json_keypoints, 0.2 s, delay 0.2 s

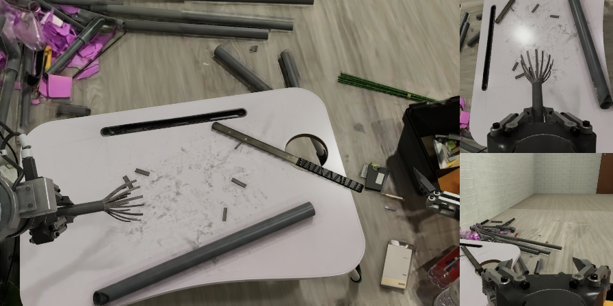R 540 -347 129, 93 24 -26, 25 -97 1, 97. L 545 254 127, 36 -23 -91, -93 -7 -35, 17. Camera 138 68 981, 48 -8 -87, -16 -99 0
{"right": {"points": [427.5, -375.9, 161.1, 525.2, -291.0, 128.8, 554.1, -404.0, 129.9]}, "left": {"points": [501.9, 281.5, 235.4, 527.2, 252.4, 120.3, 561.9, 255.1, 133.2]}}

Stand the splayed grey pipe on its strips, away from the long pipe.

{"left": {"points": [549.8, 268.5, 253.2, 591.6, 285.8, 141.5, 609.6, 277.9, 149.0]}}
